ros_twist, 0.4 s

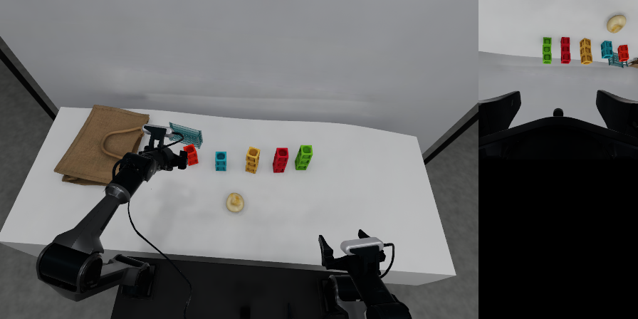R 105 -264 342, 85 19 -49, -21 98 1, 100. L 343 235 304, 64 -10 -76, 11 99 -3, 80. Camera -121 2 1101, 50 2 -86, 7 -100 2

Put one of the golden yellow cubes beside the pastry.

right_twist: {linear: {x: 0.000, y: 0.000, z: 0.000}, angular: {x: 0.00, y: 0.00, z: 0.00}}
right_gripper: {position: 0.100}
left_twist: {linear: {x: 0.087, y: -0.109, z: -0.026}, angular: {x: 0.03, y: 0.18, z: -0.10}}
left_gripper: {position: 0.080}
